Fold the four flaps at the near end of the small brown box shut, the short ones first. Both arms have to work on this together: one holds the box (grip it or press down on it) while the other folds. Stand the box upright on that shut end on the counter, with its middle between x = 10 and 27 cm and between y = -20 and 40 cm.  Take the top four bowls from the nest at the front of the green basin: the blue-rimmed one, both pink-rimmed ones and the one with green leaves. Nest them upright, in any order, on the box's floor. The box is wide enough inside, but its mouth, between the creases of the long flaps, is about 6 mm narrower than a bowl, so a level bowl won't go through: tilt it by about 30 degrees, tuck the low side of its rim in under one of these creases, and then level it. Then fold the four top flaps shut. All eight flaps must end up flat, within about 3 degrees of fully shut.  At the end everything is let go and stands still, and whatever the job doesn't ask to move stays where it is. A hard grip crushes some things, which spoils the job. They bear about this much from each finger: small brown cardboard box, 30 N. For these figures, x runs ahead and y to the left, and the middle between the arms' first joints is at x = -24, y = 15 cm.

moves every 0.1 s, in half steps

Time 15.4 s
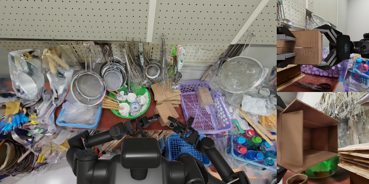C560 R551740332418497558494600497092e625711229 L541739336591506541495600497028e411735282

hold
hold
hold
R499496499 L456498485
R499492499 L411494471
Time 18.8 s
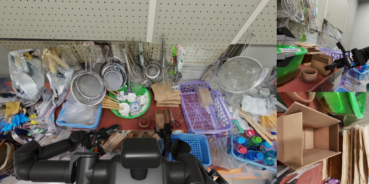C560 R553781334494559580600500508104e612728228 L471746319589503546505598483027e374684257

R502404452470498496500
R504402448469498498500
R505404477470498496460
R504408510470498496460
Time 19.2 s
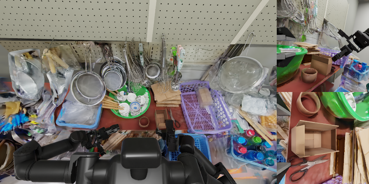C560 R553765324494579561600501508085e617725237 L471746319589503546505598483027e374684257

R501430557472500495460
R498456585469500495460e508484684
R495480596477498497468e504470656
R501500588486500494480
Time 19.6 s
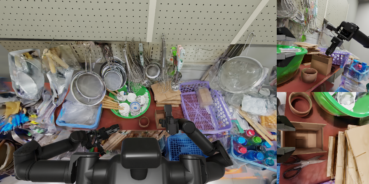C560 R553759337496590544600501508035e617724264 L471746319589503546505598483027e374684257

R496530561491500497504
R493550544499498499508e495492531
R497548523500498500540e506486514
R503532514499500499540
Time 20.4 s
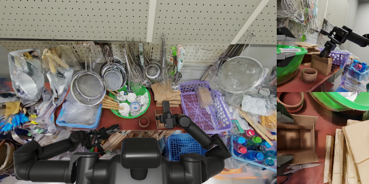C560 R552767344496591542600500508063e617721271 L471746319589503546505598483027e374684257

R505480463501498499468
R502488463500498500488
R502494452
R505494443e532462473
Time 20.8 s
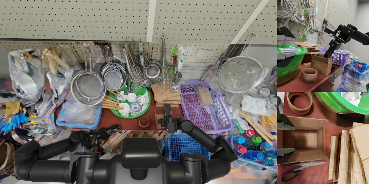C560 R553764336496590543600501508041e623716267 L471746319589503546505598483027e374684257

R505502452e529462478
R504506465
R501510473
R501512479
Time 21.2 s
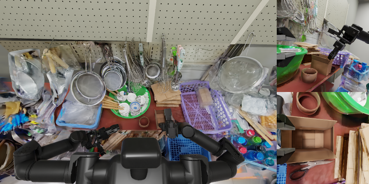C560 R553765329496590543600500509041e626711263 L471746319589503546505598483027e374684257

R501508487
R500504494
hold
hold
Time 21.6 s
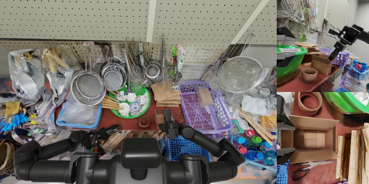C560 R554765329496590542600500509041e627711263 L471746319589503546505598483027e374684257

hold
R493460507500480494500
R489420514498462490500
R479414533504450487500
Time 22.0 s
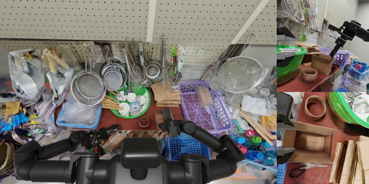C560 R552757329493592539596496528041e626709270 L471746319589503546505598483027e374684257

R469436534506444486500
R459456527503440486500e470472594
R455462526503440486500e466460598
R456464525501438484500
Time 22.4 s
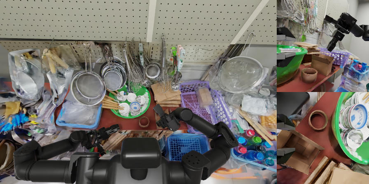C560 R544749332486593534574487566041e619704287 L471746319589503546505598483027e374684257

R454466525501438484500
R454468525501440484500
R452468520500438486500e456406583
R451470522500438486500e468362570
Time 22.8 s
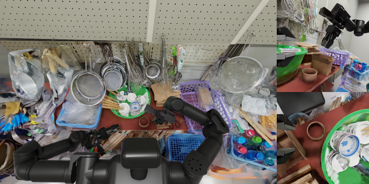C560 R534745335481595526542484589041e609696303 L471746319589503546505598483027e374684257

R452464529503430480500e467352560
R441468537503420477495e454352556
R430468546501410473495e444338549
R416472557501402470491e427332546
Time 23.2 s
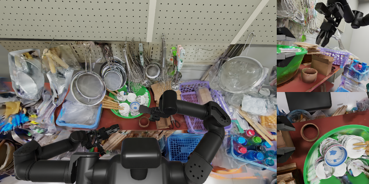C560 R526744340479595522516482597036e604680310 L471746319589503546505598483026e374684257

R406476565501392467494e409334545
R405484569501384462490e393352544
R412494570502382458493e382378541
R443502559504402456493e396410532
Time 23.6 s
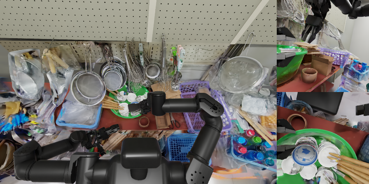C560 R507742349478597511465482592026e593665316 L471746319589503546505598483026e374684257

R474508547504430462500e418444521
R497506528504474482500
R503502511
hold
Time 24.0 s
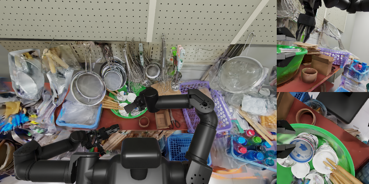C560 R505743354488599509445486582023e583659318 L471746319589503546505598483026e374684257

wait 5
R494524500
R489550500503502500500
R493556499
R496544499
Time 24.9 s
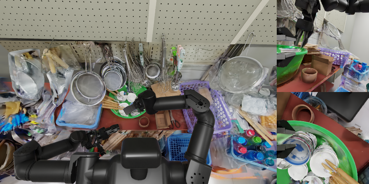C560 R504750354488599512446484582023e581663320 L471746319589503546505598483026e374684257

R497528503
R497522500
R499512499500500500477
R499506499500500500477
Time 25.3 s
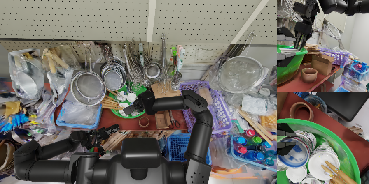C560 R503754355488599512446484582009e580665320 L471746319589503546505598483026e374684257

R500502500500500500488
hold
hold
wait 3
R501478501
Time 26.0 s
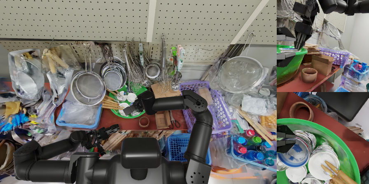C560 R503753355488599511446484582005e581664320 L471746319589503546505598483026e374684257

R499454504
R511432497500506508496
R527426484500512517496
R559452477499522527496
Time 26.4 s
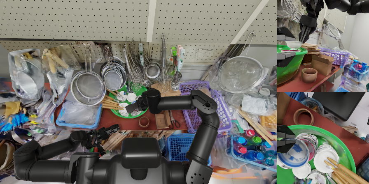C560 R508743352481598511453481586005e591662315 L471746319589503546505598483026e374684257

R577478472498528534496
R592496466495530537496e645560415
R589496464495530537496e635562397
R584508465495528534496
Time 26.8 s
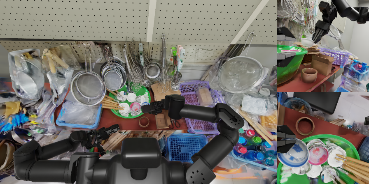C560 R525741346460590515477475594005e617671298 L471746319589503546505598483026e374684257

R582520468495526531496
R580536467495524528496
R580548467495522526496
R579552468495520523496
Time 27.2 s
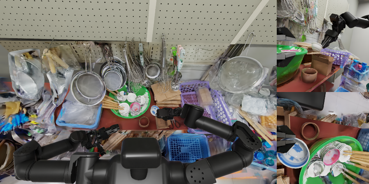C560 R541748340445581520498475597005e632678275 L471746319589503546505598483026e374684257

R577552469495520523496
R558540478497516517496
R539528485497512509496
R517510494499504504496
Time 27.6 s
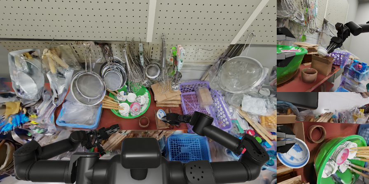C560 R551755336439576524509477597005e636680262 L471746319589503546505598483026e374684257

R508504500
hold
hold
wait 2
R500520500
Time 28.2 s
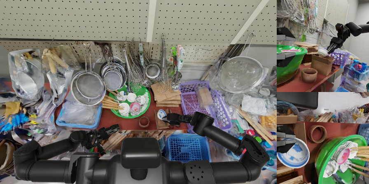C560 R552756336439575524509477597005e636681262 L471746319589503546505598483026e374684257

R500542500
R500556497
R501558499
R510546498500500497496
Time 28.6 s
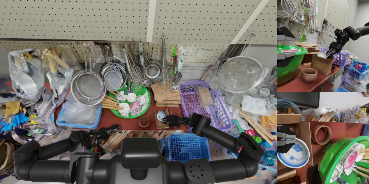C560 R552766337439575524509476597005e635683265 L471746319589503546505598483026e374684257

R520536500499500496496
R509536503500500483496
R496544501501500470496
R480538497502496469496
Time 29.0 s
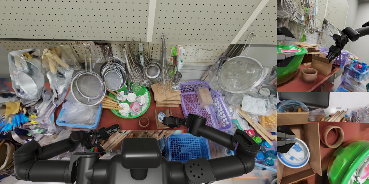C560 R554774337451584525506475597005e633684271 L471746319589503546505598483026e374684257

R484536499505498469496
R489526500502496466496
R489518497497496463496
R487506502495496462496e458518574
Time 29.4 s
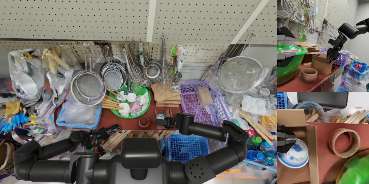C560 R554780336475594523499475597005e627686284 L471746319589503546505598483026e374684257

R486498503494494463496e450520577
R487500502494496466496
R493502501495498468496
R493500504498498482496
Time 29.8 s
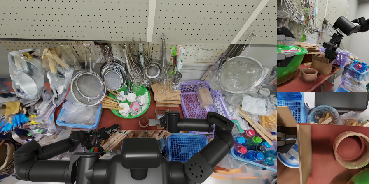C560 R553781336498598519492481598005e617689298 L471746319589503546505598483026e374684257

R493500504
R500500503500500500514
R500500503500500500509
R499500501500500500506
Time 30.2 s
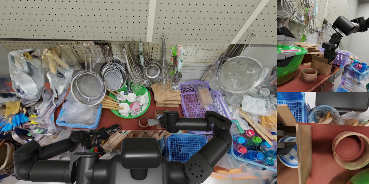C560 R553781336499598519491481598014e616689299 L471746319589503546505598483026e374684257

hold
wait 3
R501450496
R503400491
R482382507504494501500
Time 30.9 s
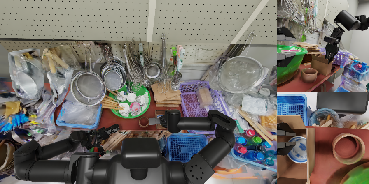C560 R553770335499598517491483598014e616683299 L471746319589503546505598483026e374684257

R465392513504490501500
R431416528501478501509
R401434543500470503509
R390446549500468503512
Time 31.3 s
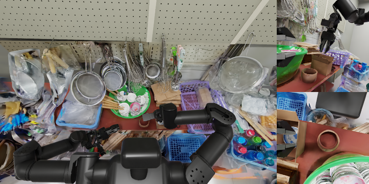C560 R537754340494599516475483595022e608673307 L471746319589503546505598483026e374684257

R389450548500468500508
R389462548500468500507
R389472548499466501500
R399488544499470501500
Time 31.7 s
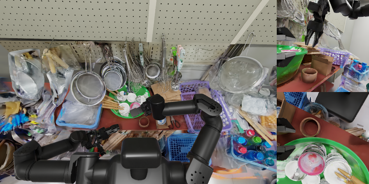C560 R514747349490599513453484587030e593667316 L471746319589503546505598483026e374684257

R406498542500474500500
R445514525500486500492
R480526512500496500492
R499522501499500499494
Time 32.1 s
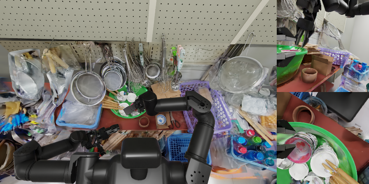C560 R504749353488599512446484582024e584667320 L471746319589503546505598483026e374684257

R500508500
Re506510500
Re506512500
R500504497
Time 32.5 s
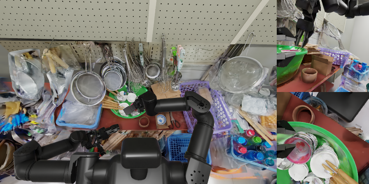C560 R504750354489599512445484582023e584669320 L471746319589503546505598483026e374684257

hold
hold
hold
R500518500
R499534499
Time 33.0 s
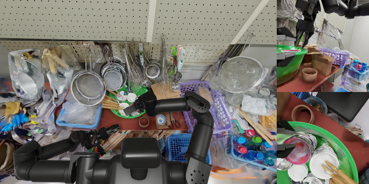C560 R504752354489599512446484582023e584670320 L471746319589503546505598483026e374684257

R499534499
R497526500
R497512503499498501478
R499506499499498501478
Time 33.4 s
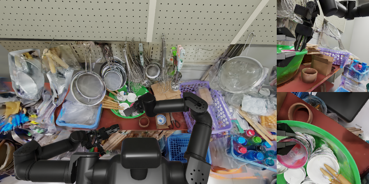C560 R503756354488599511445484582009e583672320 L471746319589503546505598483026e374684257

R501502501500500500488
hold
hold
hold
R500476503
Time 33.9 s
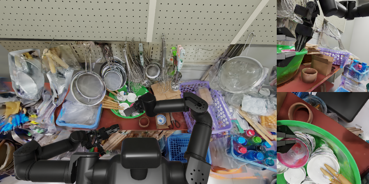C560 R504755353488599511445485582006e584672320 L471746319589503546505598483026e374684257

R499452504
R507426499501506507496
R520416488500510514496
R551442480499520524496
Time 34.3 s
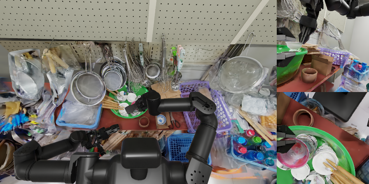C560 R507743352483598511451482585006e592669316 L471746319589503546505598483026e374684257

R575470475498528534496
R590492465495530537496
R589494464496530538496e632560391
R584508465496528535496e615556380
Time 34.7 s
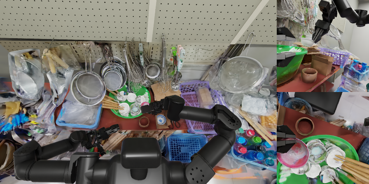C560 R525741346461591515476475594006e617677298 L471746319589503546505598483026e374684257

R584522465493526533496
R583536467495524528496
R582546471496522527496
R579554468495520526496
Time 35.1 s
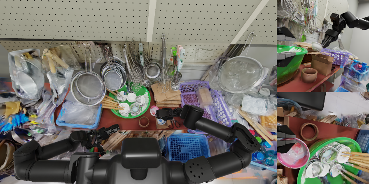C560 R540748340445581520497474597006e632682274 L471746319589503546505598483026e374684257

R580556469495522523496
R562542477494516514496
R541528484496510510496
R517510494500504506496
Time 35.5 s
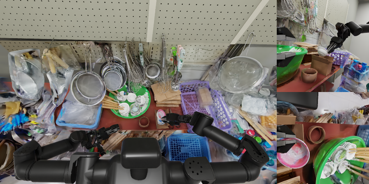C560 R551755336439575523508477597006e636681261 L471746319589503546505598483026e374684257

R508506497
hold
hold
R500520503500502503496
R501542504
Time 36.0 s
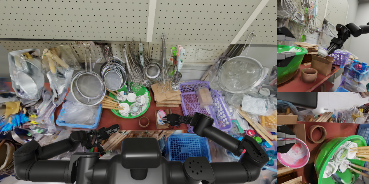C560 R551758336438575524510477597006e636682261 L471746319589503546505598483026e374684257

R503558503497502503496
R503556503
R513546501
R518534501499500496496
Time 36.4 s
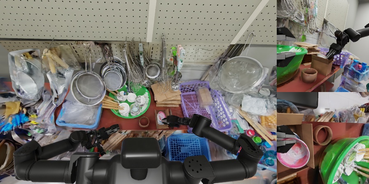C560 R553767337438574524511477597006e635685264 L471746319589503546505598483026e374684257

R510538504500502483496
R496544501501500470496
R484538499502498466496
R486528500502498466496
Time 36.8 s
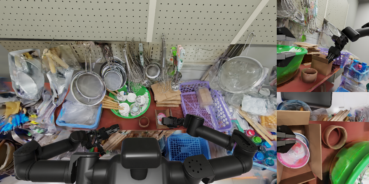C560 R554776337455586525507475597006e632688271 L471746319589503546505598483026e374684257

R486516500501498465496
R487508502502498463496
R487502502502496463496e464528565
R489502500500496463496e454530570
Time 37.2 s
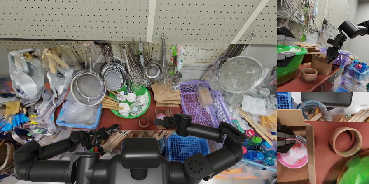C560 R554779337481595525499474597006e626692283 L471746319589503546505598483026e374684257

R489504500500498469496
R492504503500498472496
R496504501501498484496
R494502503
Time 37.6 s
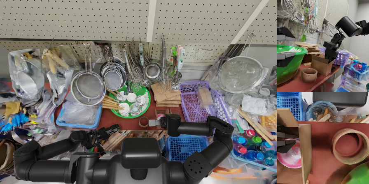C560 R553780337496597525494475597006e619695293 L471746319589503546505598483026e374684257

R499502501500500500514
R499500501500500500509
R500500500500500500506
hold
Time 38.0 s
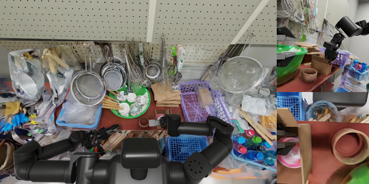C560 R553780337496597525494475597014e619694294 L471746319589503546505598483026e374684257

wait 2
R499450496
R500402492
R479384507503494500500
R465394513503488500500
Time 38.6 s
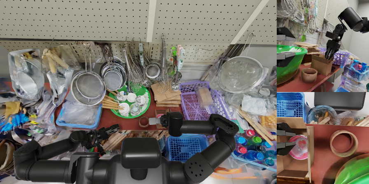C560 R551764335496597523492477597014e618688296 L471746319589503546505598483026e374684257

R428416528500476500509
R401434541497470500509
R390446546496466499512
R392450548497466497508
